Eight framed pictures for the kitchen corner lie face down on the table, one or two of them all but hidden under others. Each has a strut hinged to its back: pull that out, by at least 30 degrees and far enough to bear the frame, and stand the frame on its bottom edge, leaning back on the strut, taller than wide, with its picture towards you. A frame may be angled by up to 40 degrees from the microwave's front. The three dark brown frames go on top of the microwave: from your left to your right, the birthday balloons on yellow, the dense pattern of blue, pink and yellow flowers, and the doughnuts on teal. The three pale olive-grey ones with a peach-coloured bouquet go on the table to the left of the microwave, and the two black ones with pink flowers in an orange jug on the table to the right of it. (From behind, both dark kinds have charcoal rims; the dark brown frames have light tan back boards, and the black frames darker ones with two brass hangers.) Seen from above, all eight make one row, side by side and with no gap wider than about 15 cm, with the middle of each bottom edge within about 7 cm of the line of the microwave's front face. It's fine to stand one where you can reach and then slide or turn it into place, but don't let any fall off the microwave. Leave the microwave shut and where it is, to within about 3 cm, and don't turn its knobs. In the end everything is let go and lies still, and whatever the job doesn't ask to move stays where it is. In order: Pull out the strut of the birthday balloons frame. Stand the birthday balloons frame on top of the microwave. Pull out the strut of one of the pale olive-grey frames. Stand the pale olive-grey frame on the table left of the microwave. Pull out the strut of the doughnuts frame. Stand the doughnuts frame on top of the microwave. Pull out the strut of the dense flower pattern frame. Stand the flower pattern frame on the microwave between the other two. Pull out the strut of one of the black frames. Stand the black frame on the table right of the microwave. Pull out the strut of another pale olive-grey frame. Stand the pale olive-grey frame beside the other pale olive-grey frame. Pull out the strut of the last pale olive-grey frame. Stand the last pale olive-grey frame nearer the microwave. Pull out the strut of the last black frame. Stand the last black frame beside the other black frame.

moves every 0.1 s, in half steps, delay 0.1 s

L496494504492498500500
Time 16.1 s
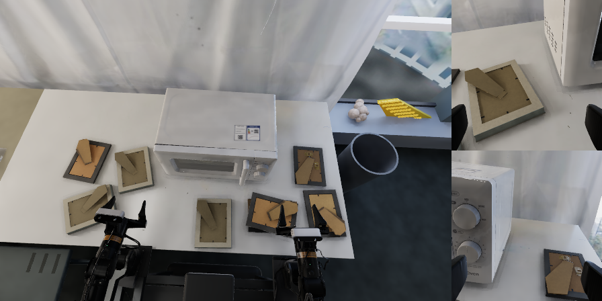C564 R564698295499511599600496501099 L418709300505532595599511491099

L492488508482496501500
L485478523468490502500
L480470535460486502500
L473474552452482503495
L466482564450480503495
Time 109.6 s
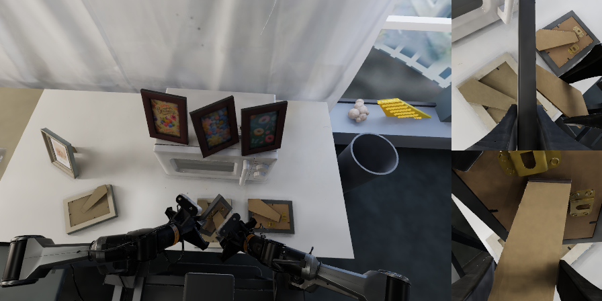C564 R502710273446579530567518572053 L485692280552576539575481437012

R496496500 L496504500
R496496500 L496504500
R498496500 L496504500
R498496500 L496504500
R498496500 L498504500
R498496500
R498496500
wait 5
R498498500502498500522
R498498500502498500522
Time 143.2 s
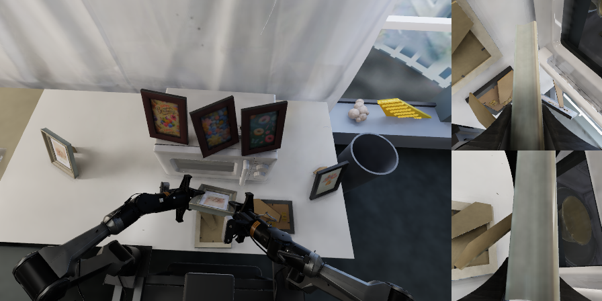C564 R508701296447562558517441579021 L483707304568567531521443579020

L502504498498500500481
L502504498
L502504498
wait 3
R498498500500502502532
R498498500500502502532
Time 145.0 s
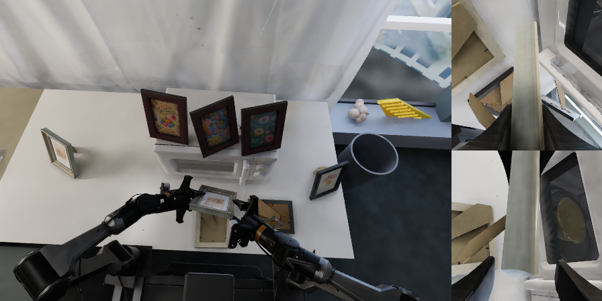C564 R511696292446560559518440578052 L483708303567568530521443580020

R516492491 L475474521523522513490
R506498498 L445466527540540528490
R504500500 L424464528550554541490
R492510506484512497500 L409476519555564553490
R483518515470524496500 L402486510556568561490
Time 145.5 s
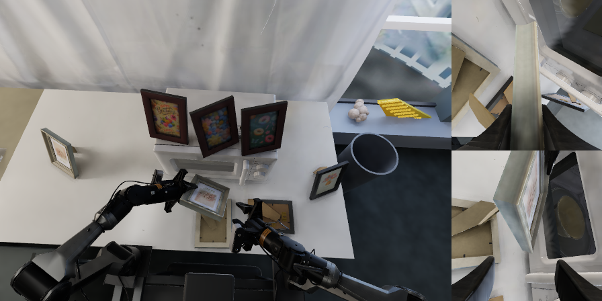C564 R513694290446561558518441578052 L475701309564570531544433560020

R463536522452540493508 L404500500550570563490
R451558525437552488508 L408506495548572565490
R443572527431564486510 L415512491542574566490
R441580527429570486507 L419514489540576564490
R437584528431576488509 L425518492536578562490
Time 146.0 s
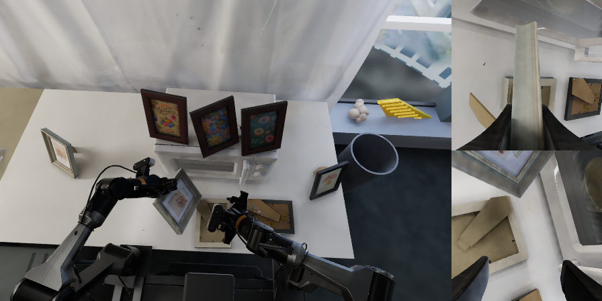C564 R503704293468583545539468586064 L456700309547584529587450504020

R433582526435578488506 L430518494532580562490
R435582522441576489500 L436520500528582563490
R439582520445572489500 L438520504526584563490
R453574515457558492500 L440522509522586561490
R467566512468544494500 L443526513516588561490
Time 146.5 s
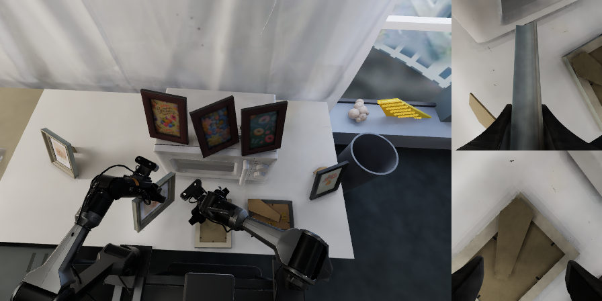C564 R488720297491598518577495564071 L442702308526593528584493447020

R484542505480526495500 L443528521510588564490
R498522502490514497500 L443528525506588566490
R504508500496506498500 L442528533502588566490
R506504500 L438526540498588566490
R508504500 L431528548490586569490
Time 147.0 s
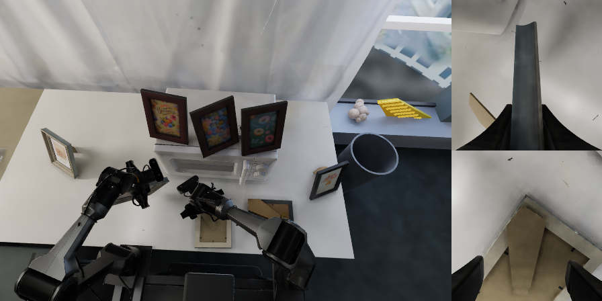C564 R484726298494599509585500553071 L432706313505596526542522412020

R508504500496504496500 L427528554486584571490
R508504500 L413530563478582573490
R506504500 L404530570472578576490
L384532577464570576490
L366534580458562579490
